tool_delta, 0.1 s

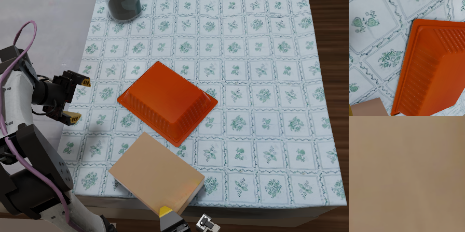R -69 805 119, -48 14 87, 4 99 -14, 93. L -297 684 412, 40 85 34, 36 -49 80, 80. Camera 842, -5 89 46, 100 6 0

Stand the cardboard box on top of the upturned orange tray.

R502500506500502496501 L500500500500500500499
